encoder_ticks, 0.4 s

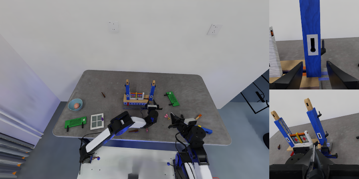R joints 5 16 26 -18 -20 20, 227 -225 260, 90 41 -18, 32 -87 -39, 0. L joints -60 146 94 56 -60 4, 431 -126 103, 100 1 -3, 1 -100 -3, 37. Camera -105 -5 890, 64 3 -77, 5 -100 1
2100,2232,2347,1846,1819,2272,0,1368,3712,3112,2686,1360,2097,37

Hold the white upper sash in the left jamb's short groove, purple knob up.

2100,2232,2347,1846,1819,2272,0,1369,3630,3041,2560,1360,1989,37
